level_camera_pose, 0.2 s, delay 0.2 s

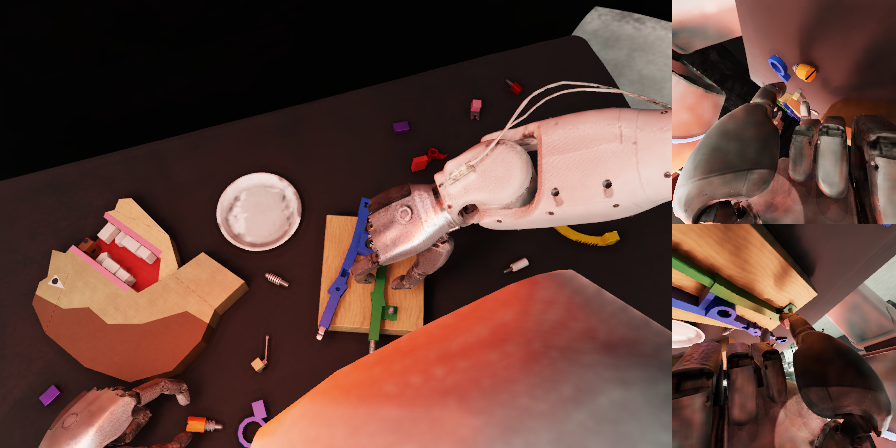R 66 718 200, -15 96 -23, 98 10 -19, 25, tips -52 -76 196, -48 -108 197, -28 -77 96, -8 -81 89, 9 -88 81. L -203 749 18, 68 73 7, -18 7 98, 34, tips -54 71 196, -52 114 196, -29 79 95, -10 81 92, 9 87 82. Camera 801, 0 93 37, 100 0 0
R516680300485596477598510481025t500500500i500500500m500500500r500500500l500500500 L449687255568573507482507598034t500500500i500500500m500500500r500500500l500500500

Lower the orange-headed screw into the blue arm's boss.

R516680300485596477598510481028t500499500i500501500 L448689253569573506483508598036
